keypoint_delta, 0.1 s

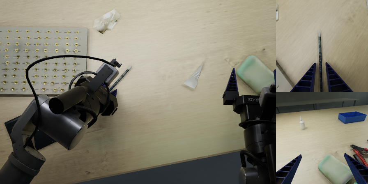R 295 907 218, 2 27 96, 100 1 -3, 103. L -74 1005 198, 38 81 44, 76 0 -65, 26. Camera 1017, 0 98 18, 100 0 0

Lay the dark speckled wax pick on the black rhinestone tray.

L499501499481500517520500484
